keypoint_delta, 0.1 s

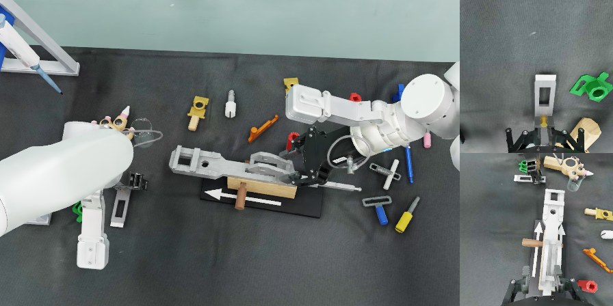R 95 817 386, -68 73 3, 3 0 100, 34. L -188 926 400, 2 97 25, -99 0 10, 9. Camera 955, 0 89 45, 100 0 0

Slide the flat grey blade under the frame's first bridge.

R524496500514511498506508489 L501481502512500501493500501
